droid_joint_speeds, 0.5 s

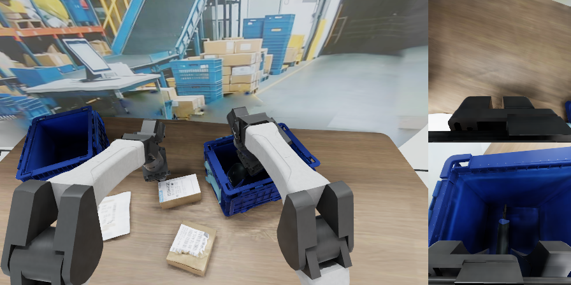R joints 15 141 133 -67 30 78, 524 -127 58, 35 -42 -84, -89 -43 -16, 50. L joints -7 129 103 -40 -8 -19, 493 177 19, 42 9 -90, 24 -97 1, 0. Camera 100 -10 607, 70 1 -71, 1 -100 -1

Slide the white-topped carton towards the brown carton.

[0.04, -0.13, 0.17, -0.22, 0.05, -0.04, 0.32, -0.07, -0.23, -0.33, -0.10, -0.24, -0.69, 1.00]
